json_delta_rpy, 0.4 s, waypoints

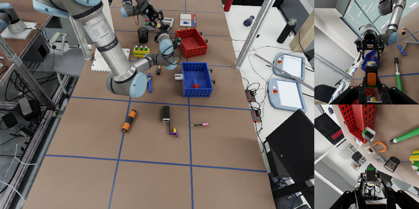R 382 55 252, -14 96 -25, -68 -27 -68, 55. L 377 137 226, 60 -73 -33, -69 -26 -67, 35. Camera 416 -1124 1014, -3 58 -82, 100 6 1

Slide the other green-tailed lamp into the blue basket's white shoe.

{"right": {"position": {"x": -9.4, "y": 55.7, "z": -12.9}, "rotation": {"roll": -0.4, "pitch": -0.3, "yaw": -1.0}, "grip": 0.64}, "left": {"position": {"x": 0.5, "y": 0.7, "z": -0.8}, "rotation": {"roll": 0.1, "pitch": 0.0, "yaw": 0.0}, "grip": 0.00}}
